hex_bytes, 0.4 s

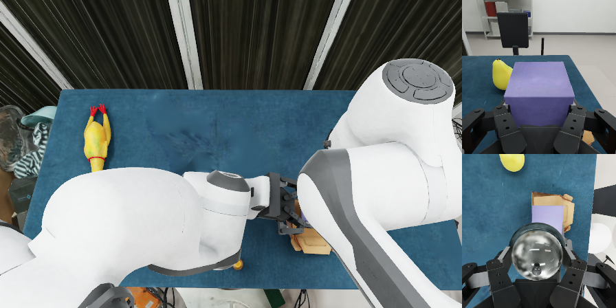R 192 594 191, 0 100 -1, -3 -1 -100, 63. L 195 759 167, 93 36 -6, -6 -2 -100, 60. Camera 890, 0 92 38, 100 0 0

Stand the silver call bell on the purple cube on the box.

7FE8007FB800800800BAF7F98017FE8027F9810C40
